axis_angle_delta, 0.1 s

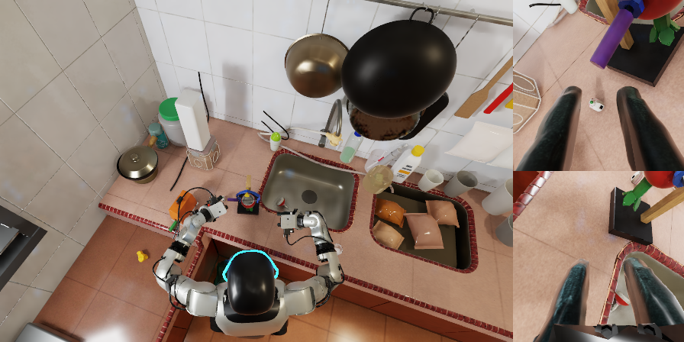R 325 -120 85, 33 71 -62, 89 0 46, 27. L 393 120 104, 71 -52 -47, -70 -46 -55, 28. Camera -105 -2 1131, 54 -2 -84, -1 -100 2

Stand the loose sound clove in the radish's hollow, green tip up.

right position: -0.5 -2.1 0.1; rotation: -0.79 -0.37 0.48 11.3; gripper: 2.6
left position: 0.3 0.0 -0.7; rotation: -0.66 0.15 0.74 6.1; gripper: 2.8
